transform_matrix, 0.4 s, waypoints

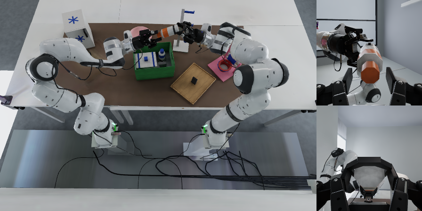R 450 -97 436, -7 88 47, 100 7 1, 61. L 440 16 390, 7 -92 38, -3 38 92, 59. Camera -310 20 1193, 36 -1 -93, 1 -100 1
right matrix: 0.026 0.997 -0.068 0.450 -0.470 0.072 0.880 -0.097 0.882 0.009 0.471 0.436; gripper: 0.061
left matrix: 0.997 -0.025 0.068 0.440 0.073 0.379 -0.922 0.016 -0.002 0.925 0.380 0.390; gripper: 0.059

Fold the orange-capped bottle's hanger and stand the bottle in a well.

right matrix: 0.027 0.997 -0.069 0.450 -0.467 0.073 0.881 -0.096 0.884 0.009 0.468 0.435; gripper: 0.022
left matrix: 0.997 -0.019 0.071 0.441 0.074 0.379 -0.923 0.014 -0.009 0.925 0.379 0.390; gripper: 0.000
